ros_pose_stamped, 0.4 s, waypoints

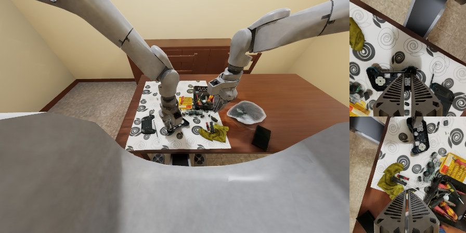R 167 -211 124, 0 0 -100, 94 34 0, 4. L 106 56 37, 0 0 -100, -50 87 0, 18. Base. Head 0 51. Camera -238 25 560, 64 1 -77, 0 -100 -1
right_pose: {position: {x: 0.1672, y: -0.2113, z: 0.1245}, orientation: {x: -0.575, y: -0.818, z: 0.000, w: 0.001}}
right_gripper: {position: 0.0044}
left_pose: {position: {x: 0.1062, y: 0.0560, z: 0.0366}, orientation: {x: 0.256, y: -0.967, z: 0.000, w: 0.002}}
left_gripper: {position: 0.0180}
base: {forward: 0.0000, left: 0.0000, turn_left: 0.000}
head: {pan: 0.000, tilt: 0.885}

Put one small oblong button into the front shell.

right_pose: {position: {x: 0.1671, y: -0.2113, z: 0.1244}, orientation: {x: -0.575, y: -0.818, z: 0.000, w: 0.001}}
right_gripper: {position: 0.0051}
left_pose: {position: {x: 0.1061, y: 0.0562, z: 0.0335}, orientation: {x: 0.256, y: -0.967, z: 0.000, w: 0.001}}
left_gripper: {position: 0.0119}
head: {pan: 0.000, tilt: 0.884}
